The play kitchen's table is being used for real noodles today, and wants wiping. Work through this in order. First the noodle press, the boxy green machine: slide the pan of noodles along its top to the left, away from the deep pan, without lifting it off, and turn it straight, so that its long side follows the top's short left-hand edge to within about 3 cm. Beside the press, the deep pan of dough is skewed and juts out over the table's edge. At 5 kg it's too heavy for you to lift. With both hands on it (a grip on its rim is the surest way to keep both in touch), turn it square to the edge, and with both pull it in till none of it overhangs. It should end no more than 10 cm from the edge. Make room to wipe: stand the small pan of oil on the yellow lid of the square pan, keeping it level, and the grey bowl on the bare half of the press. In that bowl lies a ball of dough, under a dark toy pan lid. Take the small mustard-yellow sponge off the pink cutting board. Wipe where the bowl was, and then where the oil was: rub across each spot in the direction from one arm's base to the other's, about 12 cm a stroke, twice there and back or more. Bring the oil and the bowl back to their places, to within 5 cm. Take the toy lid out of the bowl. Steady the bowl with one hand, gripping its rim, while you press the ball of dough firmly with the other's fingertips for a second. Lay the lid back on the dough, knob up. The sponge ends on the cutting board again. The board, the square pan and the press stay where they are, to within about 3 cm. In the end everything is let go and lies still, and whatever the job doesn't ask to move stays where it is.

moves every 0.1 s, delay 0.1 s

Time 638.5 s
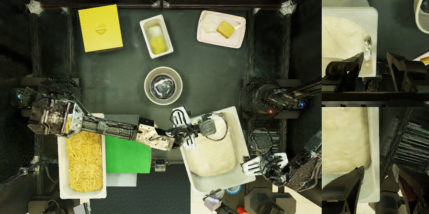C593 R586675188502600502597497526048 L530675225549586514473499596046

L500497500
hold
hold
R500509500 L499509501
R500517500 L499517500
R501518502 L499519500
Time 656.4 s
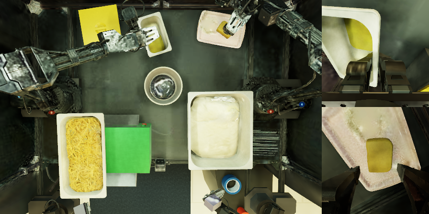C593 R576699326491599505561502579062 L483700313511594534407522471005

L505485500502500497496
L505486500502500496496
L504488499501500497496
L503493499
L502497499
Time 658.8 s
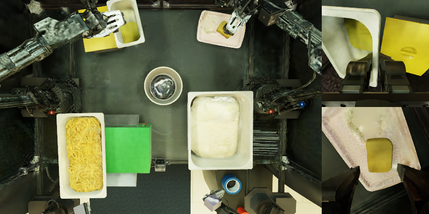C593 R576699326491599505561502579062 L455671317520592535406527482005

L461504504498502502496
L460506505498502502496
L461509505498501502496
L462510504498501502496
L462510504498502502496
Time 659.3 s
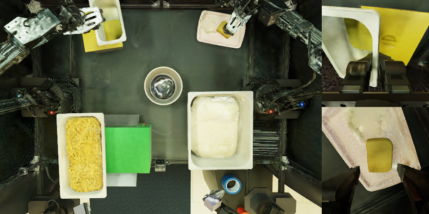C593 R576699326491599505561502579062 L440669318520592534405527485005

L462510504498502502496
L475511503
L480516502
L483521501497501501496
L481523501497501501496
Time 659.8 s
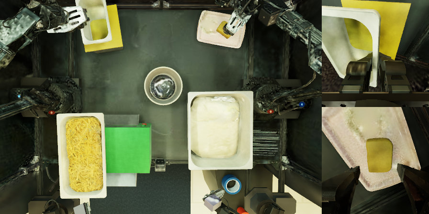C593 R576699326491599505561502579062 L428671320521592534404526489005

L487518502497500501496
L492520501497499501496
L497521499497500502496
L497521500497500502496
L497521500497500502496
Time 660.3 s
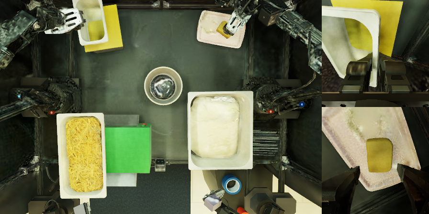C593 R576699326491599505561502579062 L425674320522591534404527488005

L497523500497500502496
L497524500496500502496
L496524500496500502496
L496521499496500502496
L497518499496500502496
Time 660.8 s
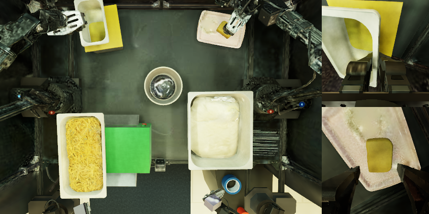C593 R576699326491599505561502579062 L425677320522591534405528489005

L497516499496500502496
L497515499496500503496
L496516499496499503496
L497515499496499502496
L497511499
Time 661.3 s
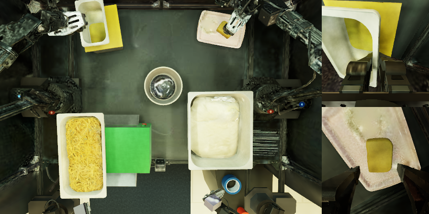C593 R576699326491599505561502579062 L425679320521592532404526489005

L499506500
L499503500
hold
hold
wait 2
L500500500500500500534
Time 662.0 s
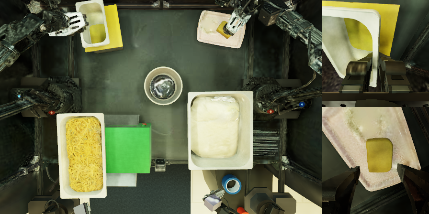C593 R576699326491599505561502579062 L424681320520593531404525487005

L500500500500500500534
L500499500500500500525
L499499500500500500506
L496483494
L493467487
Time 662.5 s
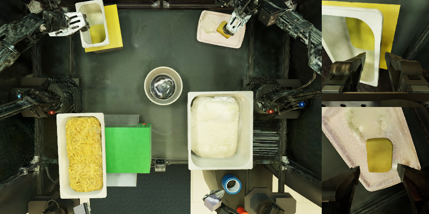C593 R576699326491599505561502579062 L424680319520593531404525487037

L500460482500500500500
L508463478
L519476474499501500500
L524484474498501500500
L527491474498501499500
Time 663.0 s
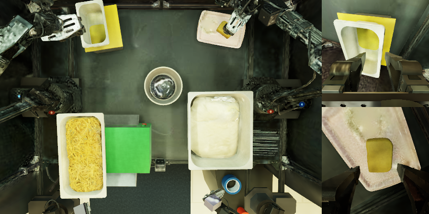C593 R576699326491599505561502579062 L427669310519594528404524485037

L527493476498501499500
L527497475498502500500
L527500475498501500500
L527503476497501500500
L527505476497501500500
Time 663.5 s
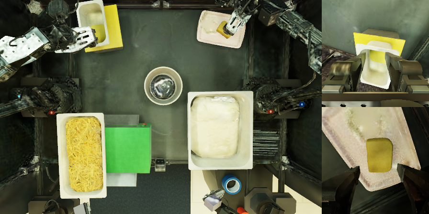C593 R576699326491599505561502579062 L437669299520595524404525484037

L526506476497501500500
L527508476497501500500
L527509477
L527510477498501500500
L527510476498501500500
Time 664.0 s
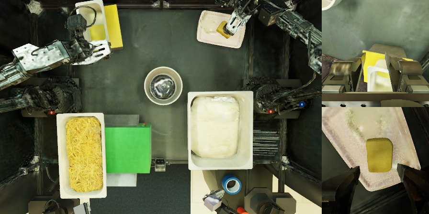C593 R576699326491599505561502579062 L448674288520596519404524482037

L526511476497501500500
L526511476497501500500
L526511476497500500500
L527511476497500500500
L527511476497501499500
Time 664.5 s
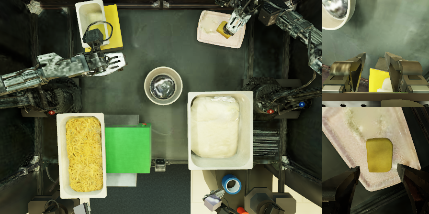C593 R576699326491599505561502579062 L459680278519597514404522481037

L526511475497501499500
L526511475497501499500
L527511474497500499500
L527511474497500499500
L525510476
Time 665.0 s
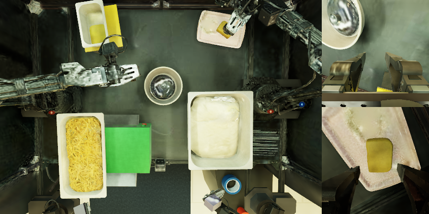C593 R576699326491599505561502579062 L469686268520598509405521479037

L521508479498501499500
L518506482498501499500
L512502488
L510501490
L510501490499500499500
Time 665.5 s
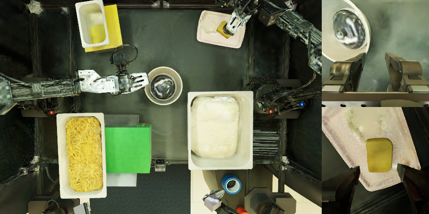C593 R576699326491599505561502580062 L475690262520598507404521479037

L510501491
L509500491
L509499491499500499500
L509499491
L509499491
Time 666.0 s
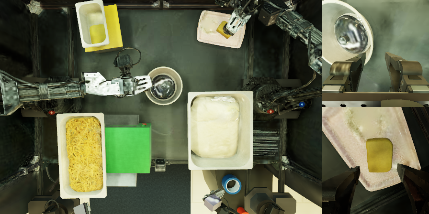C593 R576699326491599505561502580062 L478692259520598506405521478037

L506499493
L505498494
L503497496
L503496497
L503496497
L503496497
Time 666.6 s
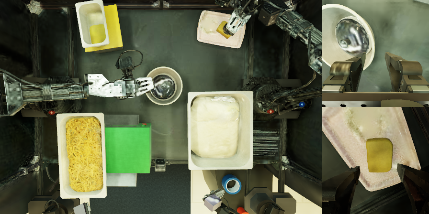C593 R576699326491599505561502580062 L479692258520598505405521478037

L502497498
hold
hold
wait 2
L501510500
L504519501
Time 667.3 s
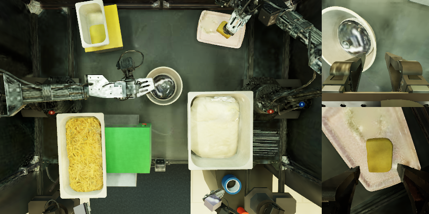C593 R576699326491599505561502580062 L480691257521598505405522479037

L504527502
L502531501
L501527502
L500523502
L498515502499500502483
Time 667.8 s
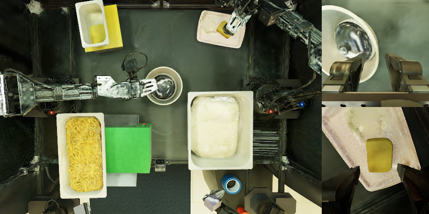C593 R576699326491599505561502580062 L483701257522597505405523479037

L496511501499500502483
L496506502499500501490
L496505502
L495505503
L495505503
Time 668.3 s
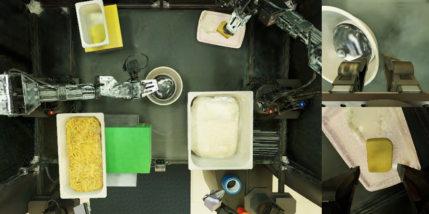C593 R576699326491599505561502580062 L483702257522598504405522479021

L496504503
L498503501500500501479
L499502501500500501479
L499501500500500501492
L500500500500500500493
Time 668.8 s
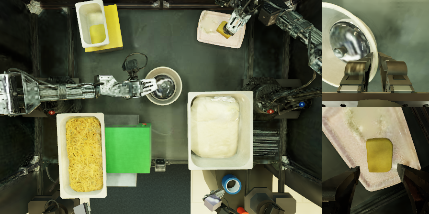C593 R576699326491599505561502580062 L482703257521598504405522479008

L499501500500500501493
L499501500500500501493
L500490500
L500480500
L501468500
L504459500500500497493
L509462500500500494493
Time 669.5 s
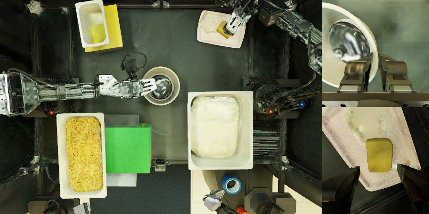C593 R576699326491599505561502580062 L480701257515599504403515479008

L510472501501500494493
L510480501501499494493
L510482501501500494493
L510483501500500494493
L509483500500500494493
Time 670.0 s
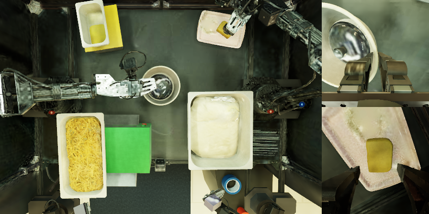C593 R576699326491599505561502580062 L480696257516599504404516479008

L507486500500500495493
L505491501500500497493
L503496500
L502499500
hold
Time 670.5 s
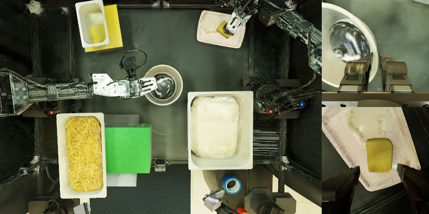C593 R576699326491599505561502580062 L482693257520598504404520479008

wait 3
L499490499500506500493
L499480497500512500493
L498470496500517500493
L497466495500519500493
L496465493500520500493
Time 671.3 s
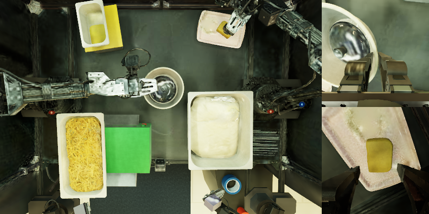C593 R576699326491599505561502580062 L482684256520598500402520498008

L496465492500521500493
L495467490499521500493
L495468488499521500493
L494469485499520500493
L493471482499520500493
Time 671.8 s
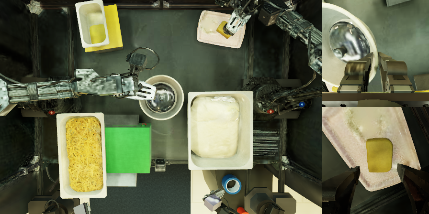C593 R576699326491599505561502580062 L480670252519598494407520530008

L491474476499521500493
L489477472499522500493
L488480468500522500493
L488482467499522500493
L487484466499521501493
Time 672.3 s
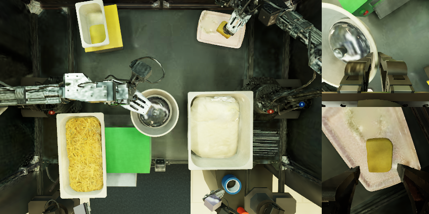C593 R576699326491599505561502580062 L476660242516598488421520558008

L487487466499521501493
L487488466499521500493
L486489465499522500493
L486491465499522501493
L485492465499521501493
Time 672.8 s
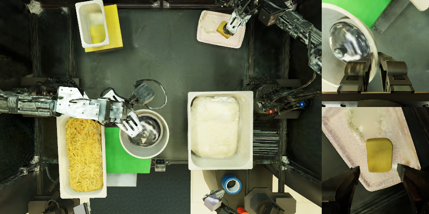C593 R576699326491599505561502580062 L471655231512598484441520578008

L485494464499521501493
L485495464499522501493
L486500468499520501493
L488507472499519501493
L492517481499512501493
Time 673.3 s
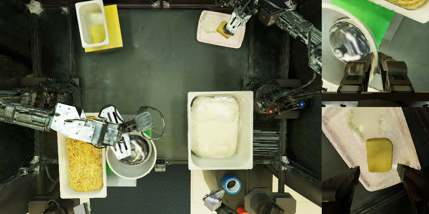C593 R576699326491599505561502580062 L466653217507598481469520593008

L495524488499507502493
L496527493500503503493
L497520495500502503493
L497519495500502503493
L497519496500501503493
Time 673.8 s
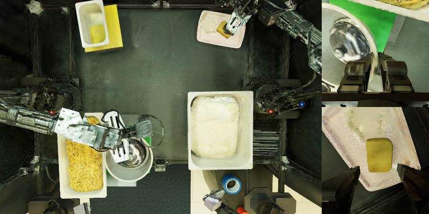C593 R576699326491599505561502580062 L465658214506598480477521595008

L496520496500501503493
L496520496500501503493
L496518496500501503493
L496518495500501503493
L496517495500501503493
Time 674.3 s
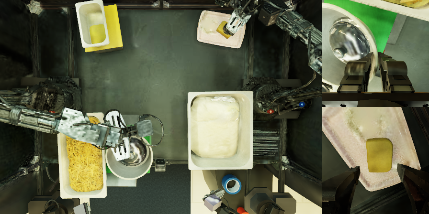C593 R576699326491599505561502580062 L465663214507598480477521595008

L496514496500501504493
L496512496500501504493
L496511496500501504493
L496511496500501504493
L496511496500501504493
L496511496500501504493
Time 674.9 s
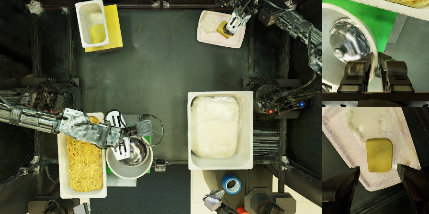C593 R576699326491599505561502580062 L465664214506598480478521595008

L497509497500501503493
L498505498
L499503499
L499503499
L500502499
L499502500
L499503500
R499510503 L500501500500500501531
R499522507 L500500500500500500531
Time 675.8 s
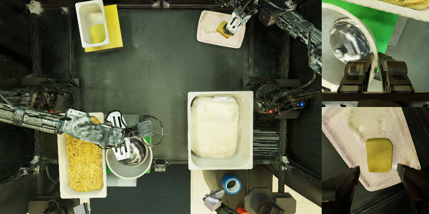C593 R576700326491599505561501579062 L464666213504598479478521595014

R500532506 L500498502500500500523
R501536503 L501497503500500499505
R502532499 L501485506
R502528496 L500474509
R502518497 L501461511
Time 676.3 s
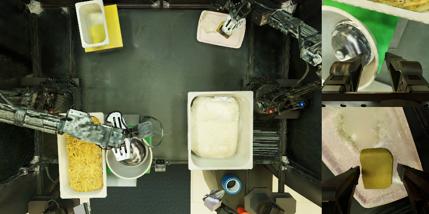C593 R575712328491599506561501579062 L463664213501598479479521596037

R502511496 L502456513500498497500
R502506496 L502462512500498497500
R502505496 L502476509501498497500
R502505496 L502486507501498497500
R502505496 L502490506500498497500
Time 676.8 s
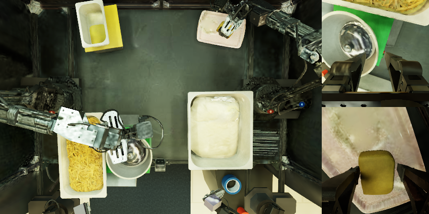C593 R575713328491599506561501579062 L463654214501598479479521596037

R501503497 L502491505500498497500
R501502498500501500460 L502491506500498497500
R501501500500501500460 L502491506500498497500
R500501500500501500460 L502492505
R500500500500500500460 L501495503
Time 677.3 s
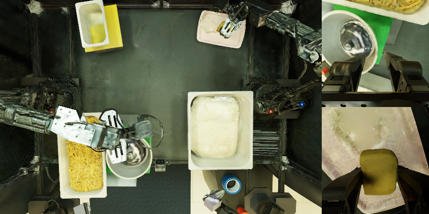C593 R576714327491599505561501579046 L463653215503598479479521595037

R500500500500500500460 L501498502
R500500500500500500460
R500491500
R500484500
R500480502
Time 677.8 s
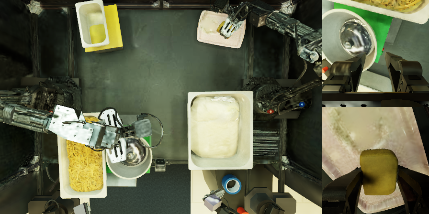C593 R576714326492600503561503580046 L463652216504598479478521595037

R499478504
R498478506
R498480507
R498481507503501501490
R498482507503501501490
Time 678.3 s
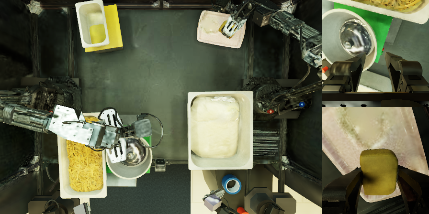C593 R576708325492600502561503579046 L463652216504598479478521595037

R497482507
R497482507
R498485507
R497488507503500501490
R497490506503500501490
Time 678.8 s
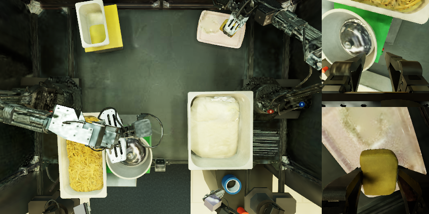C593 R576705325492600502561503579046 L463652216504598479478521595037

R497490506
R498491506
R497491506
R498494505
R499496503
R499498501
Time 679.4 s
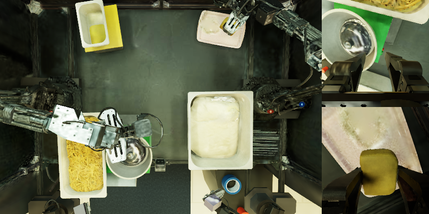C593 R576703327491600505561502579046 L463652216504598479478521595037

hold
hold
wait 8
R490500492
R480500485
R471501479 L495502511501495499500
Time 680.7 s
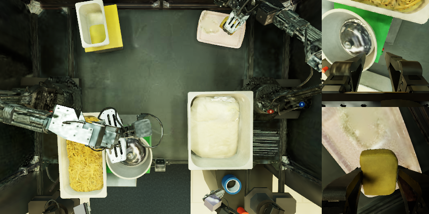C593 R574703327491599506562501578046 L463652216504598479478521595037

R468503474499498499490 L491505522502490499500
R470503474498498499490 L487506531502487499500
R472504474498498498490 L486509533502486499500
R472504474 L485510533502486499500
R472503474 L485510533502486499500
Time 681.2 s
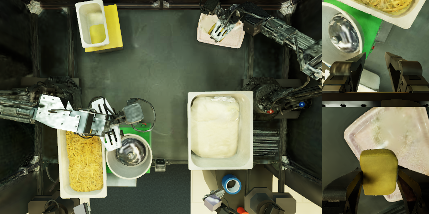C593 R560702318492599506562501578045 L459653227511598483463520591037

R472503474 L485511533503486500500
R472503475 L485510533503486499500
R471503476 L485511532502486500500
R470503477 L485511532502485500500
R470504478 L485512533502485500500
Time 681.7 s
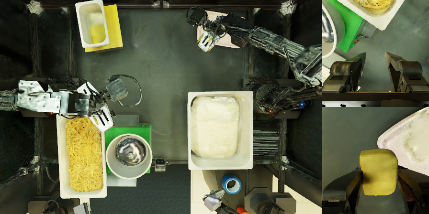C593 R547702308492599506562500578045 L453655241517598489445519581037

R471505477 L485513533503486500500
R471505477 L485513533502486500505
R471506477499498498490 L486513532502486500505
R471506477498498498490 L486512532502486500500
R471505477499498498490 L486512533502486500500
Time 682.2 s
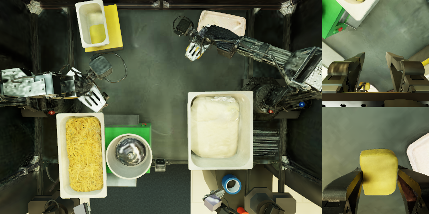C593 R535702299492600505562500579045 L447657255522597496430519569042

R470505478 L485513532502486500500
R471505477 L485513533502485501500
R471505477 L485513532502485501500
R471505477499499498490 L484514532502486501500
R471505477 L485513532502486500500
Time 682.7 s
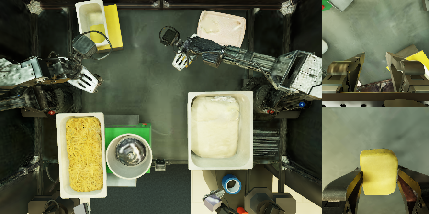C593 R522703291493600505562500579045 L441660269525597505417519553042

R471505477 L485513533501486500500
R470506477 L485513532501486501500
R470506477 L485514532501487501500
R471507477500498498490 L485514531501487501500
R471506477 L485513532501487500500
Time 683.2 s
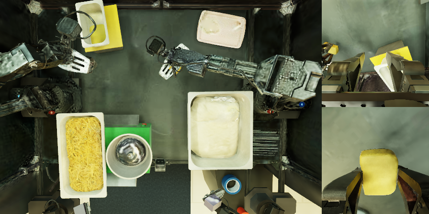C593 R509704282494600505562500578045 L435662284526596513408521534042

R471507477 L485513532501487500500
R471507477 L485514532501487500500
R472508477499499498490 L485515531501487500500
R471508477 L485515531500487501500
R471509477 L485515531500487501500
